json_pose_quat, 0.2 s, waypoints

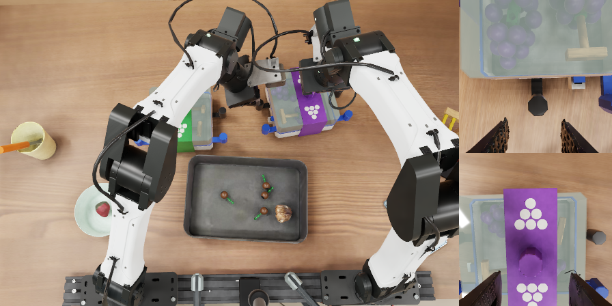R 427 -154 146, 31 4 -95, 12 -99 0, 45. L 425 -22 88, 4 -46 -89, -99 -12 2, 40. Camera 28 34 902, 30 0 -95, -2 -100 -1
{"right": {"position": [0.427, -0.154, 0.146], "rotation": [0.010, -0.985, -0.060, -0.159], "gripper": 0.045}, "left": {"position": [0.425, -0.022, 0.088], "rotation": [0.161, 0.729, -0.643, 0.171], "gripper": 0.040}}

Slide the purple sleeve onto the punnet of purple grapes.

{"right": {"position": [0.427, -0.155, 0.146], "rotation": [0.010, -0.985, -0.060, -0.158], "gripper": 0.046}, "left": {"position": [0.423, -0.022, 0.086], "rotation": [0.162, 0.732, -0.640, 0.168]}}
